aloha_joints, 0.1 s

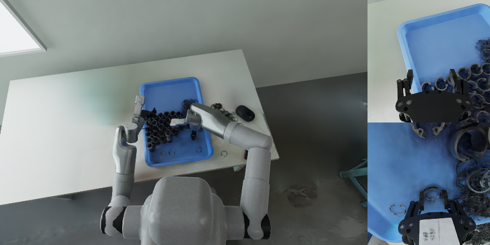R joints 84 13 -108 -70 39 60 47, 452 -43 18, 0 0 -100, 99 -16 -1, 34. L joints -13 14 6 -104 -18 62 1, 563 225 118, 80 -12 -59, -14 -99 1, 70. Camera 24 -5 1199, 39 2 -92, 3 -100 -1
[-0.231, 0.244, 0.102, -1.822, -0.313, 1.079, 0.011, 1.00, 1.458, 0.231, -1.877, -1.224, 0.682, 1.041, 0.819, 0.49]

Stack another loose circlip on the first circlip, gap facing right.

[-0.231, 0.244, 0.102, -1.822, -0.313, 1.079, 0.011, 1.00, 1.460, 0.230, -1.880, -1.226, 0.680, 1.039, 0.818, 0.43]
